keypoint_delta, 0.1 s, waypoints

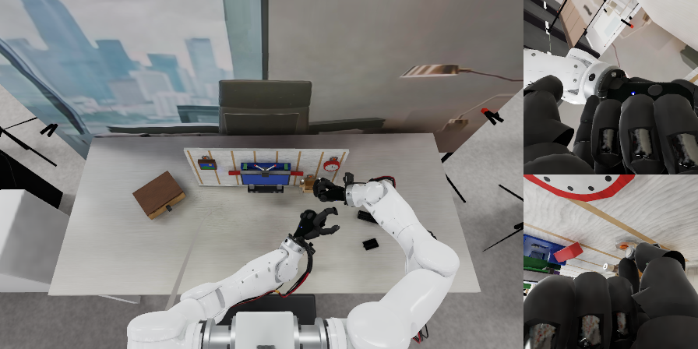R 209 1117 531, -14 53 84, 97 -10 23, 6, tips -10 -140 187, -3 -150 184, -19 -118 105, -9 -115 98, 5 -116 88. L 242 1051 353, 99 -14 -3, 1 -18 98, 32, tips -23 135 201, -15 170 194, -13 122 113, 1 121 103, 13 122 91. Camera 1233, -1 89 45, 100 2 0

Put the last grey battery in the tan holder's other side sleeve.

R500504500506499501494500499t499500500i500499501m500500500 L499500500501500505501502496t500500500i501499500r500500500l500500500
